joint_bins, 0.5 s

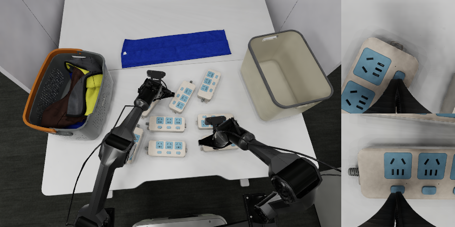R joints 27 99 -52 -2 48 29, 255 -174 64, 1 2 -100, 1 -100 -2, 0. L joints -27 148 -131 6 59 -19, 527 54 42, 33 -6 -94, -22 -97 -2, 0. Camera 39 21 1004, 37 -2 -93, -9 -100 -2

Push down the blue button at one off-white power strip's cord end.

128 128 128 128 129 128 0 127 119 138 127 131 131 0
